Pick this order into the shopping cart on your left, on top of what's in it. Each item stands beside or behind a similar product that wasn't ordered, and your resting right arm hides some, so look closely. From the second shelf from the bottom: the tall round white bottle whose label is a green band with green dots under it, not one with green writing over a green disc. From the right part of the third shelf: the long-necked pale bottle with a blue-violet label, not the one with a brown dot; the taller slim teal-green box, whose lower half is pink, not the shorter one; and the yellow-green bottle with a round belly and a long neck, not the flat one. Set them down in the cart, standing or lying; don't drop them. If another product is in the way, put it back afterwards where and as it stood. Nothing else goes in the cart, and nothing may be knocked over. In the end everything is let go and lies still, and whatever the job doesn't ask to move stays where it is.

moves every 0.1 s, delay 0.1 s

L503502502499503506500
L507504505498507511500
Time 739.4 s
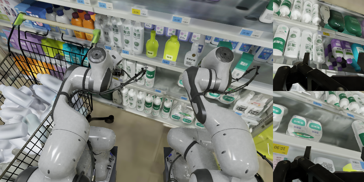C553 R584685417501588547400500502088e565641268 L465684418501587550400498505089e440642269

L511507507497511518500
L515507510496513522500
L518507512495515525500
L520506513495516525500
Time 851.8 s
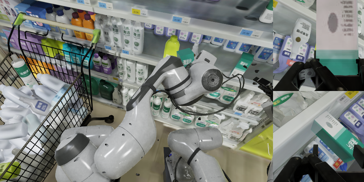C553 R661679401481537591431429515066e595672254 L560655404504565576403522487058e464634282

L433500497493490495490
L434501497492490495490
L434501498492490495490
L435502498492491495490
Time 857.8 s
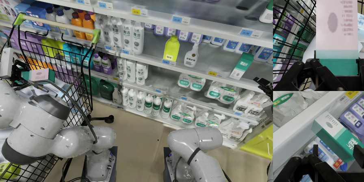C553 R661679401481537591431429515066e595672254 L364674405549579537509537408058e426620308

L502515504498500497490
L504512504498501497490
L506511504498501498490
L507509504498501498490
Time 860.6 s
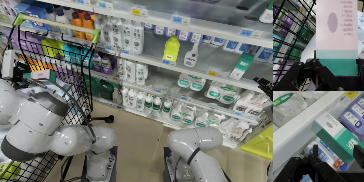C553 R661679401481537591431429515066e595672254 L364678406551578536510536407058e424620310

hold
hold
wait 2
L499514496502498497490
L497528492504495494490
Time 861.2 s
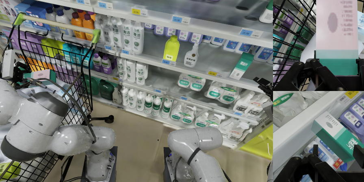C553 R661679401481537591431429515066e595672254 L364679406551578536511535407058e424620310

L496532492505494493490
L497531495507494493490
L498527498508494493490
L500522501507497496490
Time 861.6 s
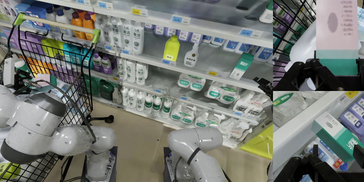C553 R661679401481537591431429515066e595672254 L363688403554574540519535408058e423620309

L500520503505499498490
L500518505504500500490
L499517505504500500490
L498512504504500501490
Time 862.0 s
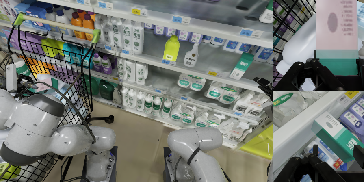C553 R661679401481537591431429515066e595672254 L363695403555572542522536409058e423621308

L497507503503500501490
L496503502503500501490
L496501502503500501490
L495500502503500501531
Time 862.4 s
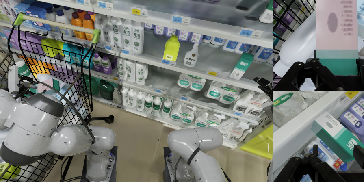C553 R661679401481537591431429515066e595672254 L364697403556571543522537410058e422621308

L496500502503500501531
L496500502503500501531
L496500502503500501523
L492496499503500501514
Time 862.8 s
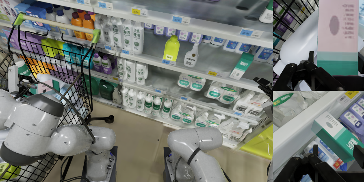C553 R661679401481537591431429515066e595672254 L364697403556571543522537410079e422621308

L488491496503500501505
L482485491
L479479486
L478469483
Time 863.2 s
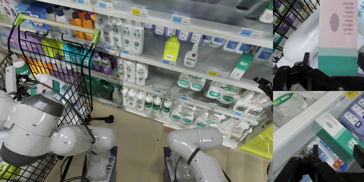C553 R661679401481537591431429515066e595672254 L361695402554571545523539411089e422621308

L478462482
L478456482
L478453482
L485466487
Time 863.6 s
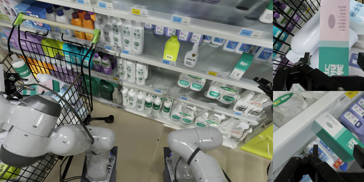C553 R661679401481537591431429515066e595672254 L354685397555569547523542412089e421621307

L491479493497501500500
L497490497496501500500
L500496499496501500500
L501497499497500499500
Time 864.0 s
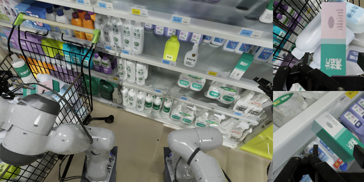C553 R661679401481537591431429515066e595672254 L351678395554570547522542412089e420621309

L501497499
L501497498
L501496498
L501496498
L501496498
L501496498
L501496498
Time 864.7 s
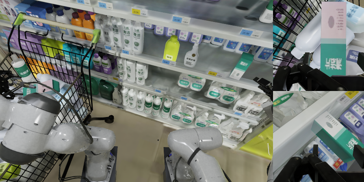C553 R661679401481537591431429515066e595672254 L351679395554570546522541412089e420621309

L501497499
L500498499
hold
hold
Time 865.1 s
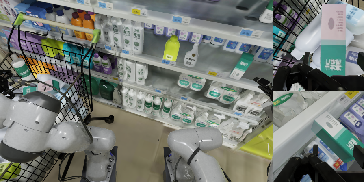C553 R661679401481537591431429515066e595672254 L352678395555570545522540411089e420621310

hold
hold
hold
hold
hold
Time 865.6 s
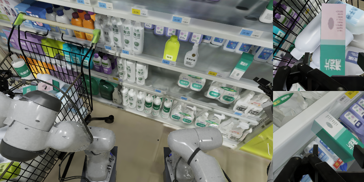C553 R661679401481537591431429515066e595672254 L351678395555570545523539411089e420621311

hold
hold
hold
hold
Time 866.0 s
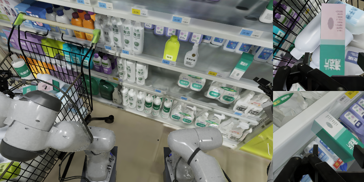C553 R661679401481537591431429515066e595672254 L351678394555570545523539411089e420620311

hold
hold
hold
hold
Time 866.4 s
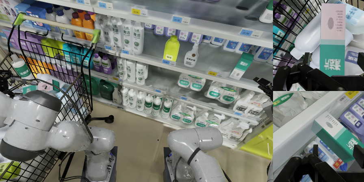C553 R661679401481537591431429515066e595672254 L351678394555570545523539411089e420620311

hold
hold
hold
hold
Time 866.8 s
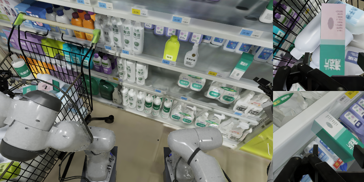C553 R661679401481537591431429515066e595672254 L351678394555570545523539411089e420620311

done
